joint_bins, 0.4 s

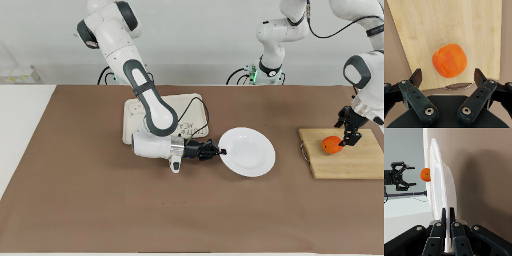R joints 7 43 22 -90 77 126 -37, 608 90 83, -8 95 -31, 2 -31 -95, 6. L joints 1 5 9 -119 -2 125 -66, 546 550 111, -1 0 -100, 99 -17 -1, 87. Camera 1077 -33 882, -59 0 -81, -1 100 1

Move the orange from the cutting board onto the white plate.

101 96 121 79 117 90 105 0 128 142 127 120 124 149 130 254
